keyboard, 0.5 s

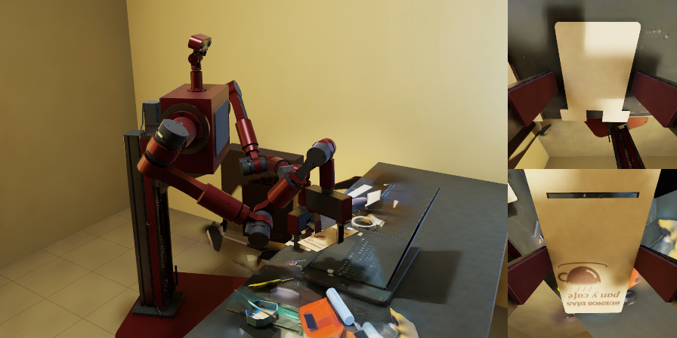R 240 686 1271, 8 100 -3, 60 -8 -79, 87. L 189 854 1523, 1 100 1, -58 1 -81, 80. Base. Camera 867, 0 34 94, 100 0 0

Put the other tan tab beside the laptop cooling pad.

R> x41 L> a2 r5 w1 z12
